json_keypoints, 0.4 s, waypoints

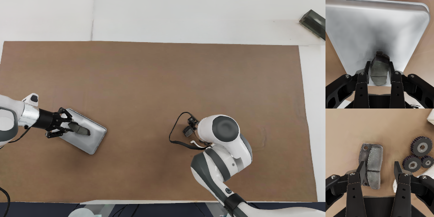R 466 -165 24, -2 0 -100, -77 -64 2, 50. L 479 422 38, -20 -42 -89, 91 -42 -2, 36. Camera 472 11 764, 13 -2 -99, 1 -100 2
{"right": {"points": [467.8, -164.7, 144.3, 492.6, -142.5, 23.8, 438.7, -187.8, 24.9]}, "left": {"points": [503.9, 471.7, 144.1, 504.6, 410.3, 37.3, 454.1, 433.4, 38.2]}}

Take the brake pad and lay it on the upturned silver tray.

{"right": {"points": [473.5, -165.1, 138.1, 499.6, -141.6, 18.1, 446.9, -187.7, 18.0]}, "left": {"points": [496.6, 473.3, 141.7, 481.8, 420.0, 34.8, 463.6, 428.6, 34.9]}}
